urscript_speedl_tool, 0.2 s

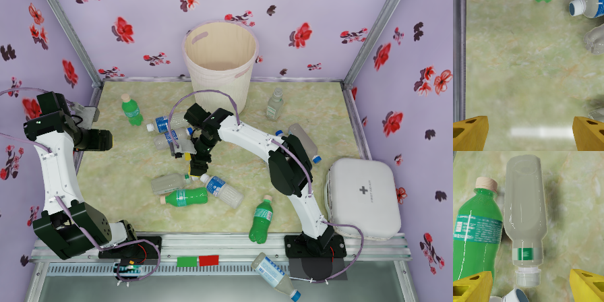R -117 840 419, -50 83 -25, -26 13 96, 58. L -399 723 438, 0 91 42, 100 0 0, 63. Camera 946, 1 87 49, 100 -1 0

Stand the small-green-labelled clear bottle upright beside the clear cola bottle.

speedl(in_tool([-0.020, 0.010, 0.121, -0.05, 0.04, -0.04]), a=5) # right
rq_move(96) # right
speedl(in_tool([0.000, 0.000, 0.000, 0.00, 0.00, 0.00]), a=5) # left
rq_move(86) # left
